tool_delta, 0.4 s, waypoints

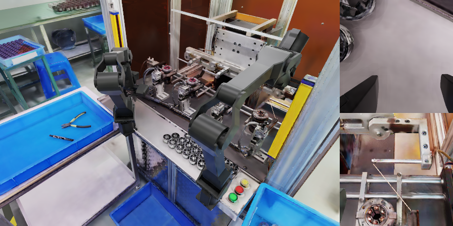R 378 390 600, 52 65 55, 72 0 -69, 86. L -187 602 817, 4 99 13, 95 1 -31, 43. Camera 785, 0 65 76, 100 0 0

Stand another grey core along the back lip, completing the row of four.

R500500500 L460614495484521565501
